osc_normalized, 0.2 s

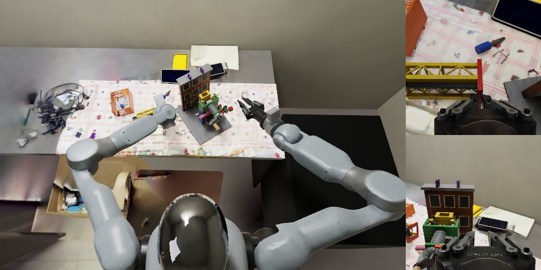R 622 -201 256, 81 46 -36, 50 -86 2, 24. L 672 166 48, 49 12 -86, 34 -94 6, 8. Camera -1 -19 1221, 43 -1 -90, -2 -100 0

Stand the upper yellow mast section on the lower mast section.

[0.000, 0.000, 0.000, 0.000, 0.000, 0.000, 0.50, -0.042, -0.020, 0.223, -0.025, -0.052, 0.026, 1.00]
